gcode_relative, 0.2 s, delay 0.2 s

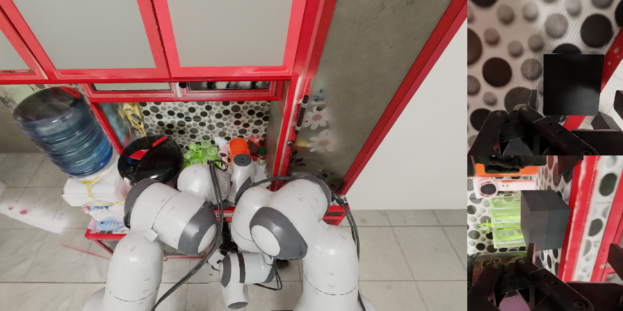R 395 29 47, 94 16 -31, -31 -5 -95, 80. L 523 -71 29, 4 -6 -100, -90 -43 -1, 83. Camera -43 -24 1075, 63 1 -78, -1 -100 -1

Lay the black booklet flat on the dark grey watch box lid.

T1 G91 G1 X0.0 Y0.0 Z0.0 A0.0 B0.0 C0.0 S79.6
T2 G91 G1 X0.3 Y-0.5 Z-5.7 A0.0 B0.0 C0.0 S83.6
